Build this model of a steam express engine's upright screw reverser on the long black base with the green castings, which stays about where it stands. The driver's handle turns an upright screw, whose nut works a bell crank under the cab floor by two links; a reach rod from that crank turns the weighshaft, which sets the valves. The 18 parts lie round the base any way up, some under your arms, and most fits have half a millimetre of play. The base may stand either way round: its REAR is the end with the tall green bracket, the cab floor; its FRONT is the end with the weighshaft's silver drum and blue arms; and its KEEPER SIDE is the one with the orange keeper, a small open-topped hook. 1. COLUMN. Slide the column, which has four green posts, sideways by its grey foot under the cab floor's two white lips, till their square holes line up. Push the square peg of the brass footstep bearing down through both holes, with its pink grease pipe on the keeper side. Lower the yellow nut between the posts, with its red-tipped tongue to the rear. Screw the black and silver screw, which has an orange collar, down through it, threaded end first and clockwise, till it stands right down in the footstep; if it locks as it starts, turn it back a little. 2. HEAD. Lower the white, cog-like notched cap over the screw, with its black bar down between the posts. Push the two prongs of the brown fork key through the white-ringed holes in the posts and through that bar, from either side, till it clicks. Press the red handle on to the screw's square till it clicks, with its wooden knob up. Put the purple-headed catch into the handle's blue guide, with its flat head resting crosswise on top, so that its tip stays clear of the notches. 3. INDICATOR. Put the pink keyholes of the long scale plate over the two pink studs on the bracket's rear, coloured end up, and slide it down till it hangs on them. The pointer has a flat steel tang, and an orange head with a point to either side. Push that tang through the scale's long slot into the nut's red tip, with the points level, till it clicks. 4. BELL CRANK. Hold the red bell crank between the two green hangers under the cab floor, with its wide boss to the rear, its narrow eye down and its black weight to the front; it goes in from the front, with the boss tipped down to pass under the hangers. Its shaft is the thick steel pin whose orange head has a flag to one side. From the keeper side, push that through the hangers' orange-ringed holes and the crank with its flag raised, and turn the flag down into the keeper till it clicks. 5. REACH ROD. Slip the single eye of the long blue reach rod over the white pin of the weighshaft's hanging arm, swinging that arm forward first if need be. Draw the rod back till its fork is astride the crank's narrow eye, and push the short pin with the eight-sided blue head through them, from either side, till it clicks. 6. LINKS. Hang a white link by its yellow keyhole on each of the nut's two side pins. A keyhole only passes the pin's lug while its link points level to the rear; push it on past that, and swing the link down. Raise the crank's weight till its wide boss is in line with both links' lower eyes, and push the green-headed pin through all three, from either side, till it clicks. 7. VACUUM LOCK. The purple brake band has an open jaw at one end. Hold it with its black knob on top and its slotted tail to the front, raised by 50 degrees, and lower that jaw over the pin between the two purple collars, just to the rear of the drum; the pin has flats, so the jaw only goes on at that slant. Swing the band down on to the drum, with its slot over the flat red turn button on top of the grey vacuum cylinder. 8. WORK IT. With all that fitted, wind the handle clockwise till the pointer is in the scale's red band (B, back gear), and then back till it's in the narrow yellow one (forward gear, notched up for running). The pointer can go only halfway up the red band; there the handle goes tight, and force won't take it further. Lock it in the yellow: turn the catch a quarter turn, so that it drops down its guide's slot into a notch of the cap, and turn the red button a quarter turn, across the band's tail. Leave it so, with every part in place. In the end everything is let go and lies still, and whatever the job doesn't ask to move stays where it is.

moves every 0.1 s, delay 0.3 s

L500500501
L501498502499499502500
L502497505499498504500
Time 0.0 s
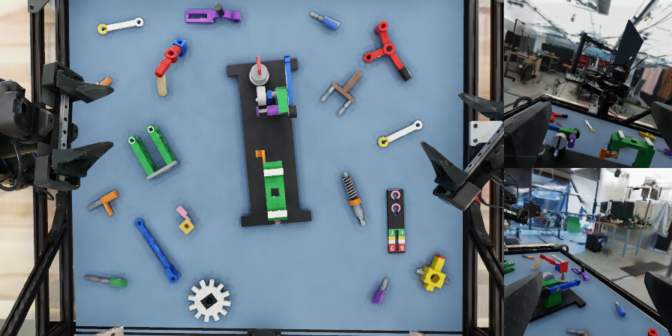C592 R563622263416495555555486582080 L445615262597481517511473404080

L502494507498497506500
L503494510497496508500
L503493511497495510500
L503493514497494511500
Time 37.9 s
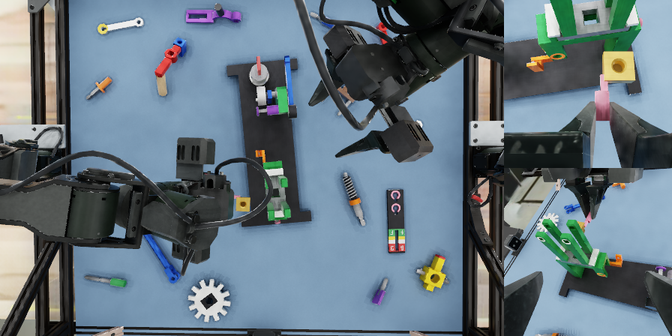C592 R520614257439561449460532586080 L484642232549587500499500400011

hold
hold
hold
hold
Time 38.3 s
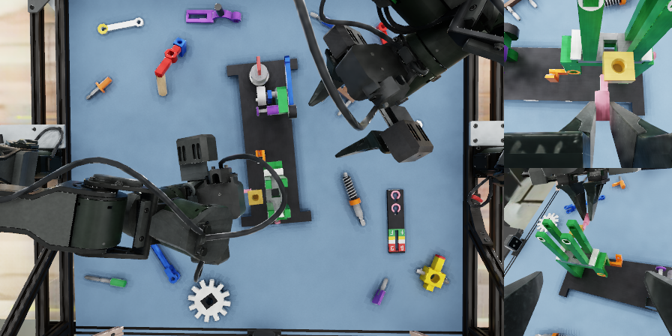C592 R520614257439561449460532586080 L487638233551586507513500401011

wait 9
L501501501
L504500500
L505500501
L505500500
L504500501
L505500500
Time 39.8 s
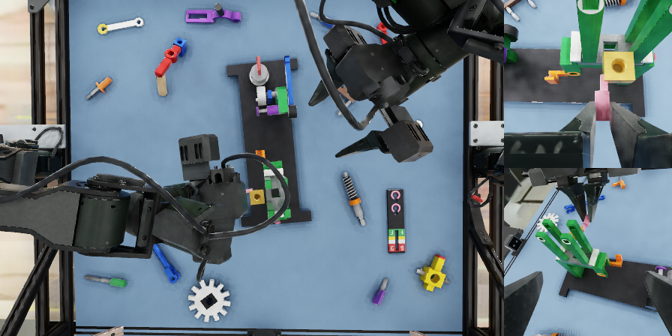C592 R520614257439561449460532586080 L488638234551586507512500401011

L504500500
L504500500
L505500500
L505500501
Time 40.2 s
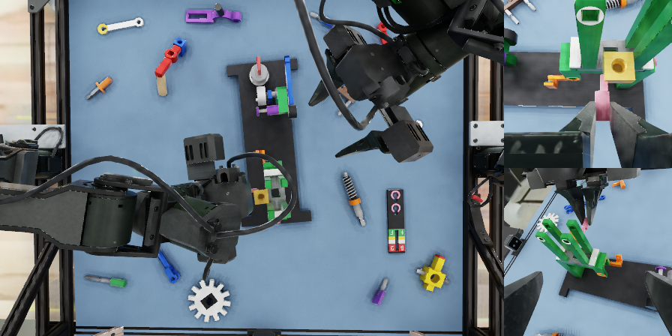C592 R520614257439561449460532586080 L490638234551586507512500401011

L505500501
L504501501
L504501501
L504500501
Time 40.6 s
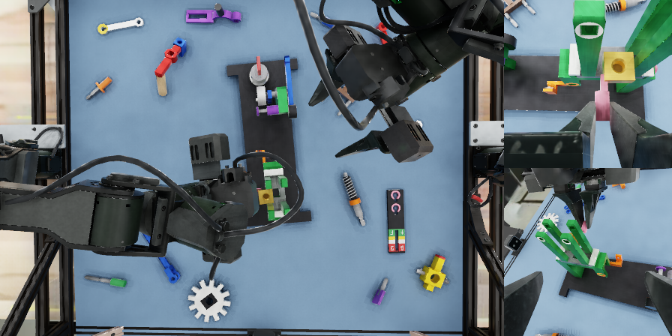C592 R520614257439561449460532586080 L492638234551586507512500401011

L505501500
L505500500
L504501500501500500490
L504500501
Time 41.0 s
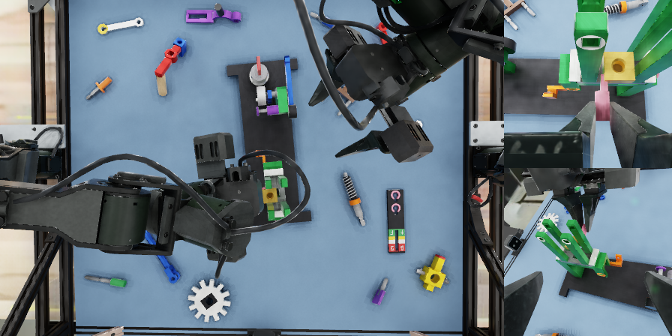C592 R520614257439561449460532586080 L494639234551586507512500401011

L503502501
L502503500
L501505501
L501505501
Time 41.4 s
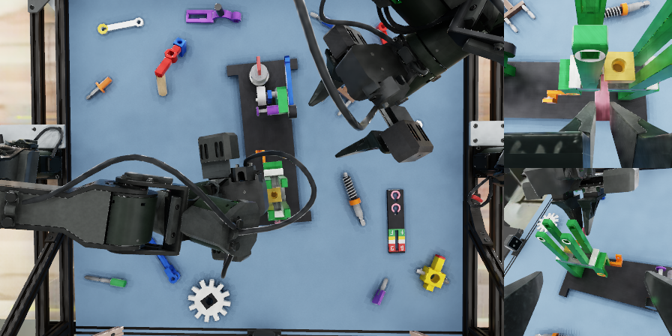C592 R520614257439561449460532586080 L495639234551586507512501401011

L501506500
L501503500
L500503500
L500504501
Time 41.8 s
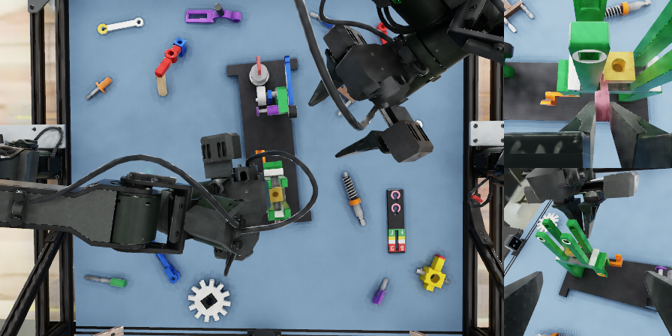C592 R520614257439561449460532586080 L496641234551586507512501401011

L500505500
L499506500
L499505500
L499505500
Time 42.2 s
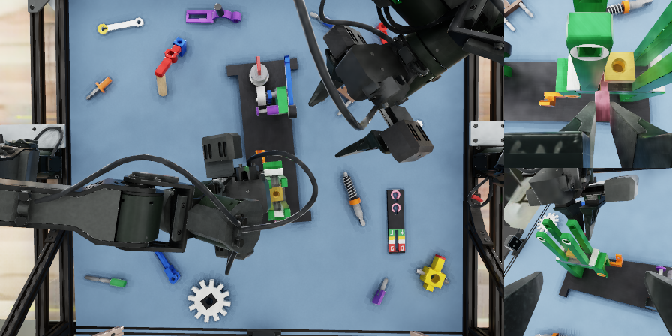C592 R520614257439561449460532586080 L496642235551586507512501401011

L500505500
L500505501
L499505501
L499502500
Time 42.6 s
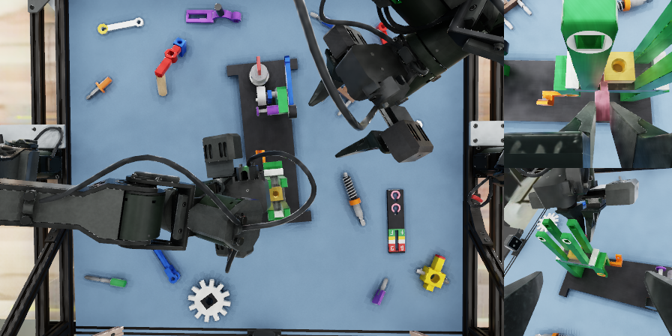C592 R520614257439561449460532586080 L496644235551586507512501401011

hold
hold
hold
L500501500500500500517
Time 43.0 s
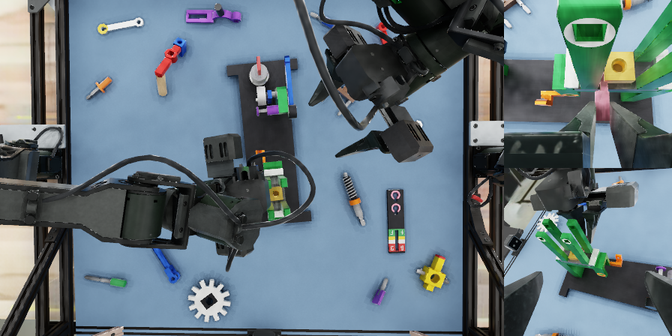C592 R520614257439561449460532586080 L496645235551586507512501401011

L500500500500500500517
L499501500500500500515
hold
hold
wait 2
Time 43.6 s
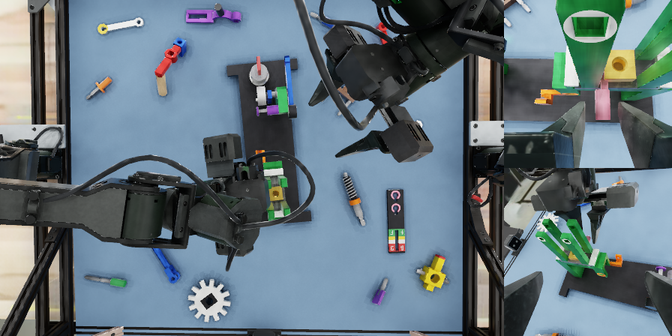C592 R520614257439561449460532586080 L496645235551586507512501401027

L498495500
L495491499
L493487499
L493487500
L493481500
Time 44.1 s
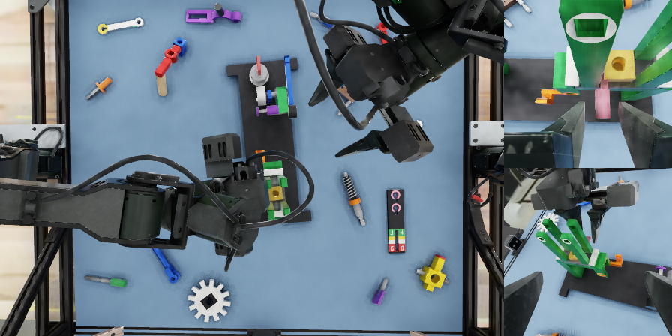C592 R520614257439561449460532586080 L495644234551586507512501401027

L492475500
L492472499
L492473499
L495485499
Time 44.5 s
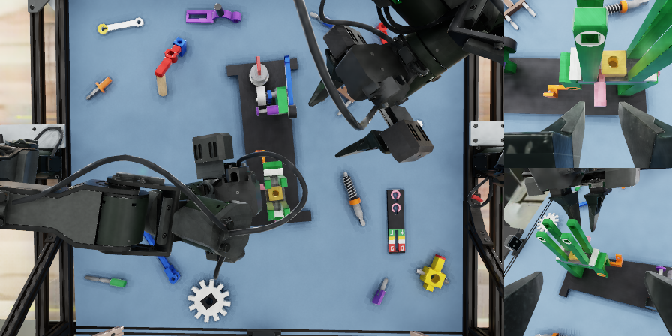C592 R520614257439561449460532586080 L493638234551586507512501401027

L499495500
hold
hold
hold
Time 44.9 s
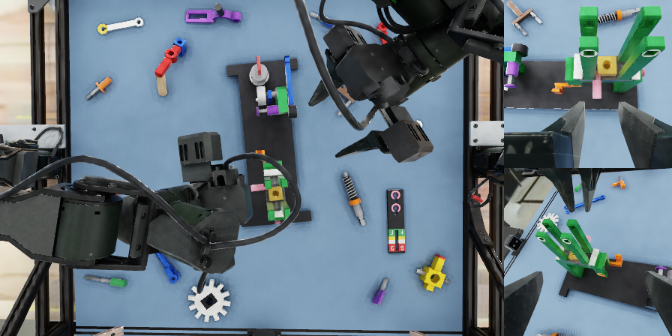C592 R520614257439561449460532586080 L490629234551586507512501401027

hold
R500502497501499500500
R499507488503494500500
R499513476506488500500
R501519464509482500500
R505526454512477499500
R509530445515471500500
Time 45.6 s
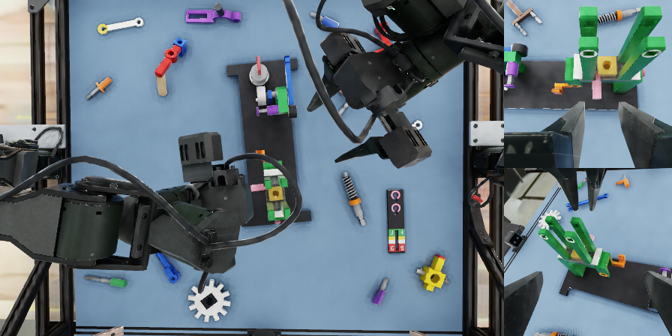C592 R519616254441562448456529585080 L490629234551586507512501401027

R515533438516466501500
R523535435517462503500
R532537435517458504500
R540538437517455504500
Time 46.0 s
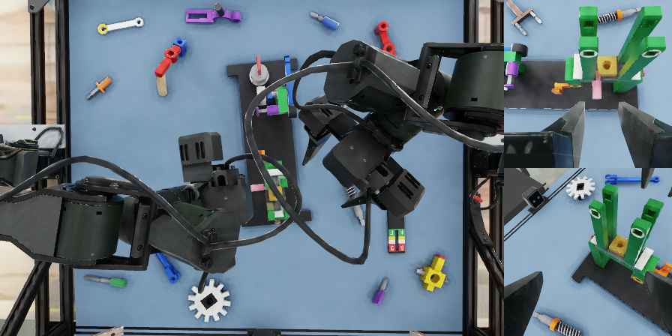C592 R523626235460571442428515568080 L490629234551586507512501401027

R546538441517453505500
R552537447516451506500
R556535455514451506500
R557532465513451505500
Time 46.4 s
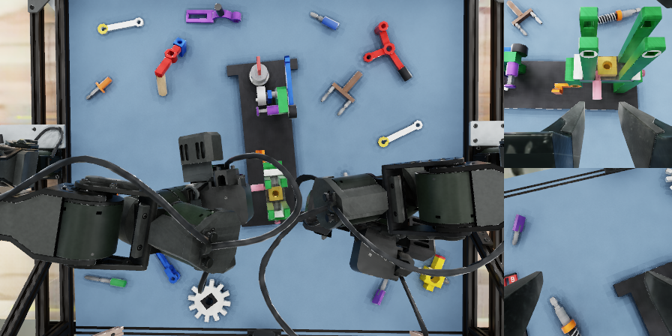C592 R537641209491583445401500516080 L490629234551586507512501401027

R556529473512453505500
R553525481510456505500
R548522488509460504500
R541518493507465503500
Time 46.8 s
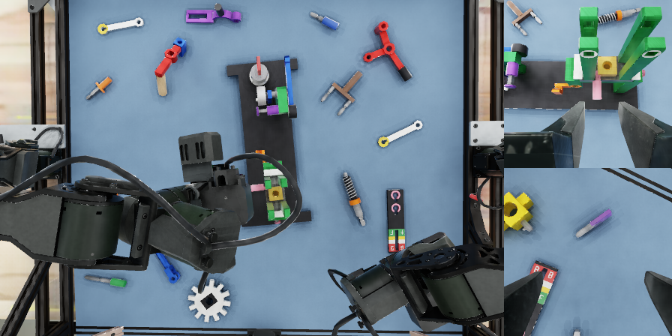C592 R557653194513591461410494457080 L490629234551586507512501401027

R532514497506471502500
R523510499504479501500
R513506500502488501500
R506503500501495501500
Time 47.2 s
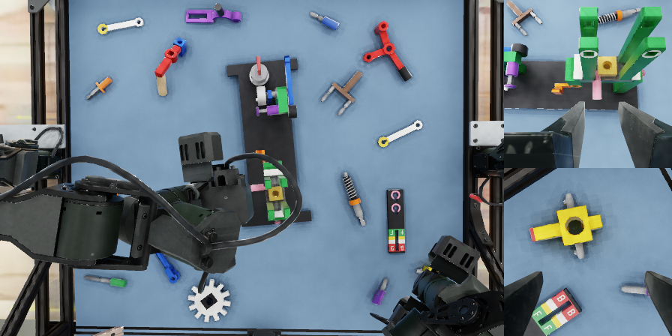C592 R577661189524596483449497414080 L490629234551586507512501401027

hold
hold
hold
hold
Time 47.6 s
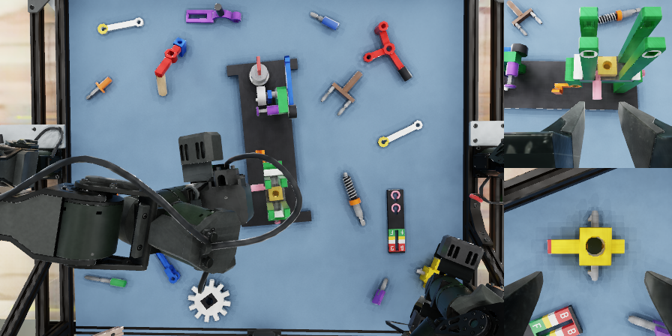C592 R584664189525596492467501406080 L490629234551586507512501401027

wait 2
R500504499500500500465
R500508498499500500465
R501509498499500500476
R501509499499501500494
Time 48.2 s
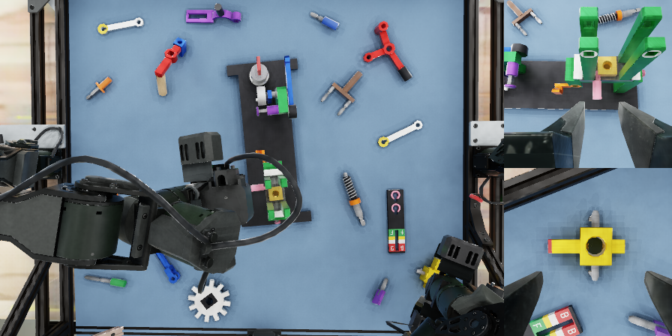C592 R584664189525597492467501406075 L490629234551586507512501401027

R500505499
R501505499
R502505498
R502506499
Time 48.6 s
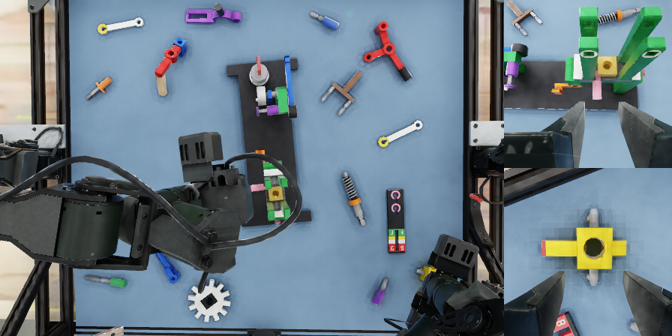C592 R584668189524597491467499406045 L490629234551586507512501401027

R501505499
R500504500
R501504500
R501504499
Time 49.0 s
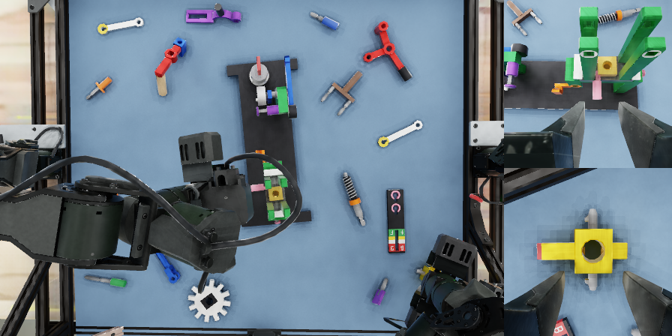C592 R584670188524597490467499406045 L490629234551586507512501401027

R501504499
R501504500
R501503500
R501502499
